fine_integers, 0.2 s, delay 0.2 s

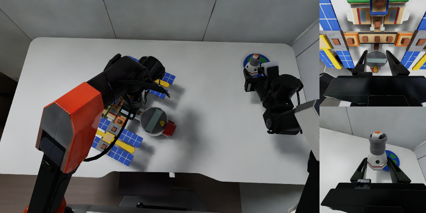R 555 -302 85, 92 13 -36, 20 -96 19, 50. L 364 120 92, 2 11 -99, 93 -37 -2, 51. Camera 178 23 690, 32 2 -95, 8 -100 0
55477,-30209,8474,25221,4327,17534,4981,36426,11996,9212,-25404,-17113,-1157,5051

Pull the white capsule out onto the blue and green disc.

61093,-34480,6424,24329,1575,20467,659,36569,11638,12135,-25468,-17131,-1117,5152
